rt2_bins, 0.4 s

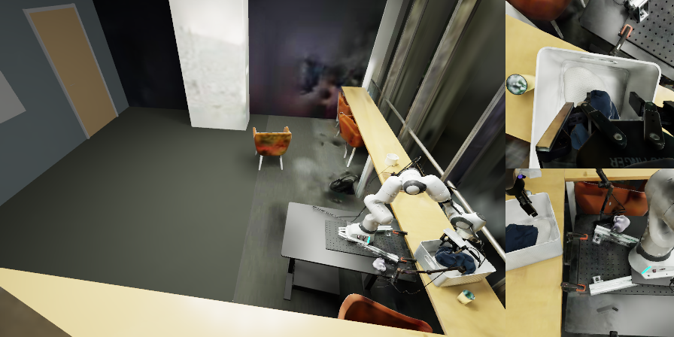R 488 -105 222, -17 -9 -98, -54 84 1, 66. Camera -586 -1396 1734, -21 75 -63, 96 27 0

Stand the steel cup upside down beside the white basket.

0 76 200 113 111 156 101 92
